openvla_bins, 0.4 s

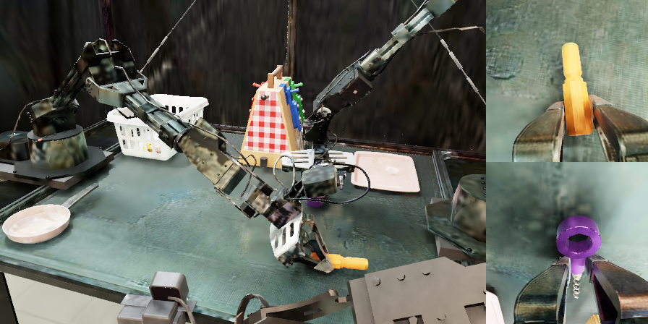R 157 66 897, 1 81 58, -100 -1 4, 13. L 131 158 659, 74 64 18, -11 39 -91, 21. Camera 432, 0 -92 -40

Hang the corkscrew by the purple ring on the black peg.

128 128 128 128 128 128 0 128 120 125 130 129 129 0
